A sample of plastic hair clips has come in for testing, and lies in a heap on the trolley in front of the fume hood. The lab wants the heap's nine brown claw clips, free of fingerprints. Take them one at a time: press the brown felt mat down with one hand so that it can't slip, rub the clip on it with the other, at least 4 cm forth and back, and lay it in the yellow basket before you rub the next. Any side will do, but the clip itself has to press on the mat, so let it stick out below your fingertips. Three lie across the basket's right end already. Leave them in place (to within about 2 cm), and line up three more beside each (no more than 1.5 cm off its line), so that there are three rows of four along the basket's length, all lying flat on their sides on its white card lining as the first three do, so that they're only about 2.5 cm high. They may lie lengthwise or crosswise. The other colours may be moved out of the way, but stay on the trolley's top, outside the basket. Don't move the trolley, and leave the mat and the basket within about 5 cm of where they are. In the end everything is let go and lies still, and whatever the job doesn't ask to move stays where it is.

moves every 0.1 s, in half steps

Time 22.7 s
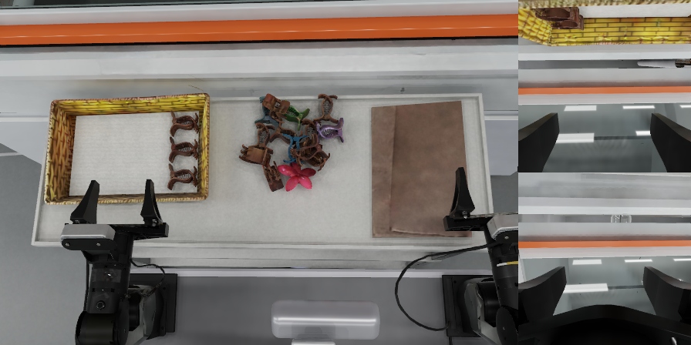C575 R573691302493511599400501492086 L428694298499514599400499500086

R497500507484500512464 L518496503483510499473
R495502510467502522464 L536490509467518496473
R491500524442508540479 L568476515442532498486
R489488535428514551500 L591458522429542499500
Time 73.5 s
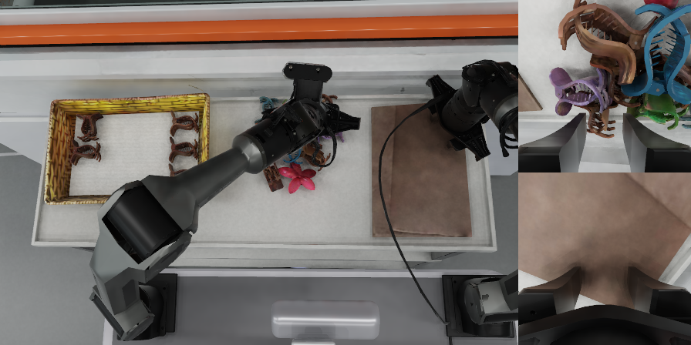C575 R568730330498600504454495588051 L510721336520589541403513518034

R506506480492496498500 L516470518515506491500
R504506479492494498500 L514466519514506492500
R504506479492494498500 L513466518514506492500
R504506479492494498500 L513466518514506492500
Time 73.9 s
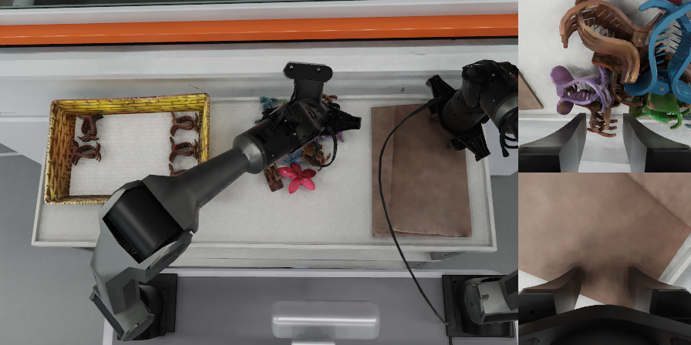C575 R568730330498600504454495588051 L510721336521588542403514519034

R504506479492494498500 L511470514512506493500
R504506479492496498500 L506476510509504495500
R505506478492496498500 L501484506505502497500
R504506479492494498500 L499492503
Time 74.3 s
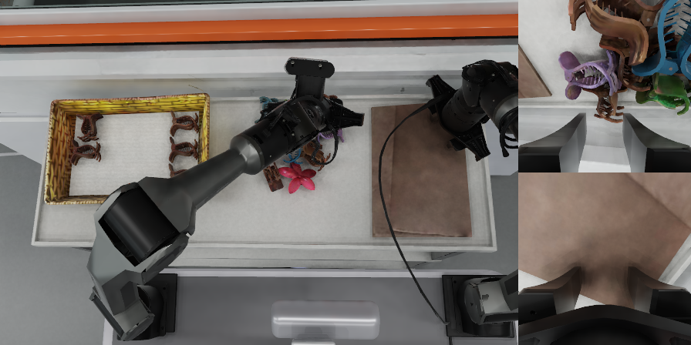C575 R568730330498600504454495588051 L512718338524586546404516521034

R504506479491494496500
R504506479492494498500
R505506478492496498500
R506506480492496498500 L502506503
R505506478492496498500 L503510505
R504506479492494498500 L505514509
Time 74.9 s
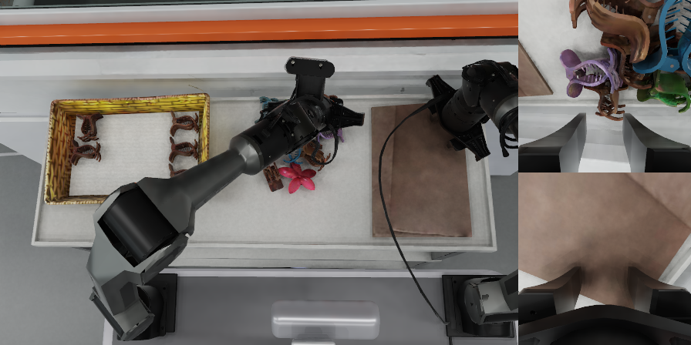C575 R568730330498600504454495588051 L512718338525585546404516522034

R504506479492494498500 L503520510
R504506479492496498500 L503524510
R504506479492496498500 L505522511
R504506479492496498500 L506520513
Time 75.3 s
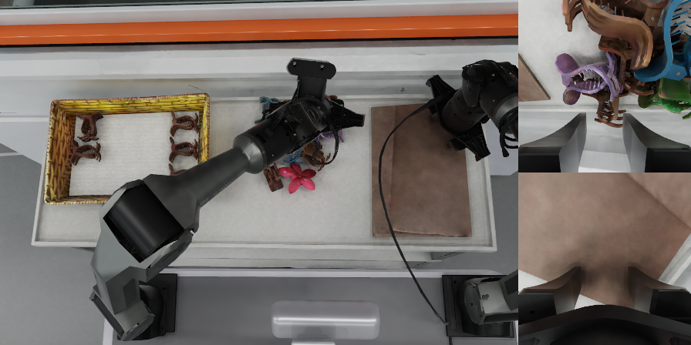C575 R568730330498600504454495588051 L513721339525585546404516523034

R505506478492496498500 L506518513
R505506478492496498500 L507518515
R504506479492494498500 L507518515
R504506479492496498500 L507518515
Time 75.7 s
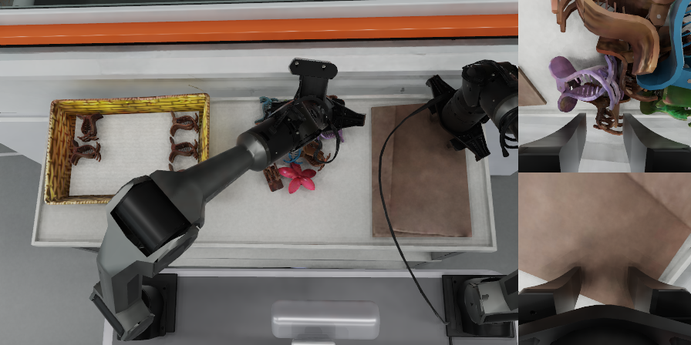C575 R568730330498600504454495588051 L513723340525585546404515523034

R504506479492496498500 L507516515
R505506478491494496500 L507516515
R505506478492496498500 L507516515
R505506478492496498500 L507516515
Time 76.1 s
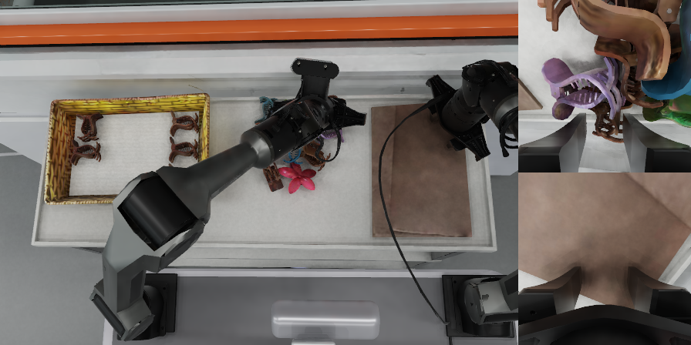C575 R568730330498600504454495588051 L514726342525585546404515523034

R505506478492496498500 L506514513
R504506479492494498500 L503508510
R504506479492496498500 L502504508
R504506479492496498500 L501500506500498500466
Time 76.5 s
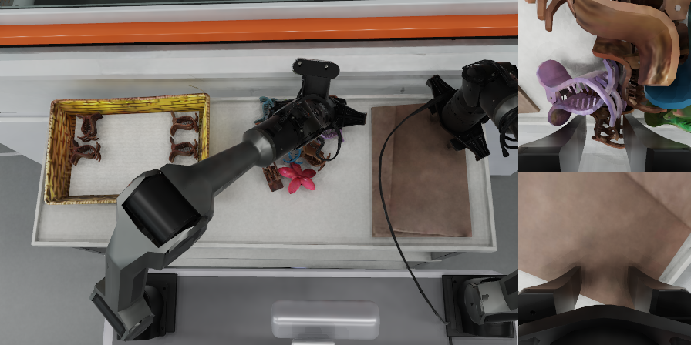C575 R568730330498600504454495588051 L514727342524585546404515524028

R504506479492494498500 L501500506500498500466
R505506478492496498500 L501502506499496498481
R505506478491496496500 L499502503499496498481
R504506479492494498500 L498502501498498501481
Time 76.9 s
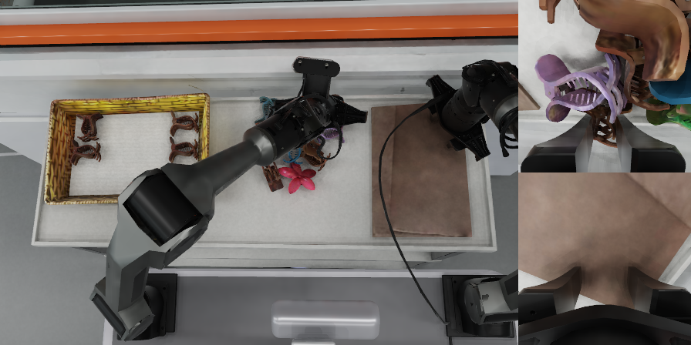C575 R568730330498600504454495588051 L515727343525585546404516523021

R504506479492496498500
R505504478492496498500
R505506478492496498500
R504506479492496498500
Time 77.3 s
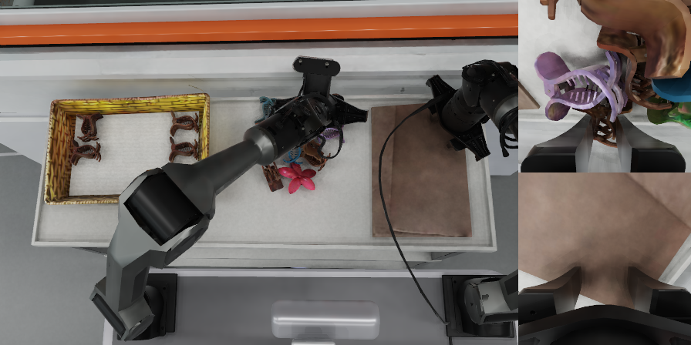C575 R568730330498600504454495588051 L515727343525585546404516522021

R504504479492496498500
R504504479492496498500
R505506478492496498500
R505504478492496498500
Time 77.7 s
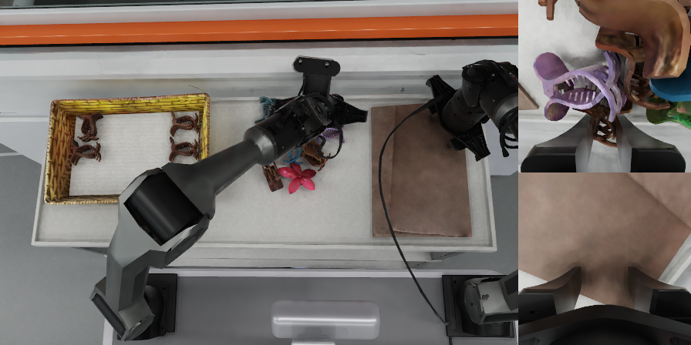C575 R568730330498600504454495588051 L515727343524585546404515522021

R504504479491494496500 L498478497
R504504479491494496500 L496456493
R505504478492496498500 L495432491
R506504480492496498500 L499414494
